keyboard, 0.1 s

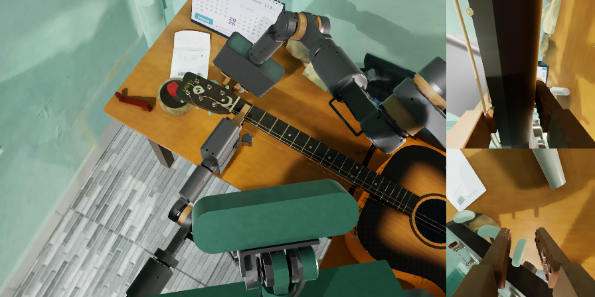R 17 1015 465, -37 93 -3, 80 30 -52, 19. L 52 989 386, 55 0 84, 3 100 -2, 22. Camera 1089, 0 96 29, 100 0 0

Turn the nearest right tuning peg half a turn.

R> x19 L> x6
